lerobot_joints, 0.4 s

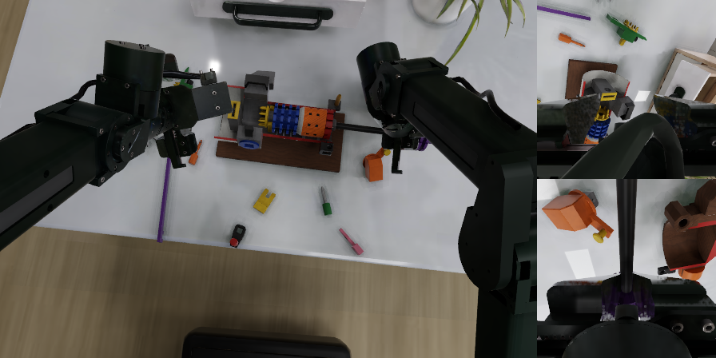R joints 13 147 108 -48 30 109, 480 -226 98, 11 -45 -89, 99 -6 16, 12. L joints -11 111 65 -8 0 66, 461 171 212, 55 -10 -83, 82 25 51, 69. Camera 207 12 773, 24 2 -97, 7 -100 0
{"right_j1.pos": 12.7, "right_j2.pos": 146.6, "right_j3.pos": 108.0, "right_j4.pos": -48.4, "right_j5.pos": 30.1, "right_j6.pos": 108.7, "right_grip.pos": 14, "left_j1.pos": -10.7, "left_j2.pos": 110.9, "left_j3.pos": 65.3, "left_j4.pos": -7.9, "left_j5.pos": -0.3, "left_j6.pos": 66.0, "left_grip.pos": 82}

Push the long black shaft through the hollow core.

{"right_j1.pos": 14.2, "right_j2.pos": 147.7, "right_j3.pos": 110.4, "right_j4.pos": -50.5, "right_j5.pos": 29.9, "right_j6.pos": 110.2, "right_grip.pos": 0, "left_j1.pos": -10.7, "left_j2.pos": 110.9, "left_j3.pos": 65.3, "left_j4.pos": -7.9, "left_j5.pos": -0.3, "left_j6.pos": 66.0, "left_grip.pos": 83}
